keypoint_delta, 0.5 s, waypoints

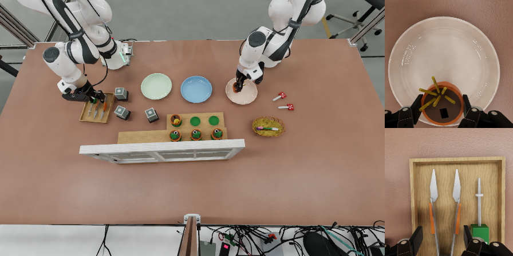R -587 870 483, -1 100 -8, -100 0 9, 62. L 262 865 574, 2 100 2, -22 2 -98, 60. Camera 935, -2 94 33, 100 2 0

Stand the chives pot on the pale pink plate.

R500500500 L494514498497497508489501480
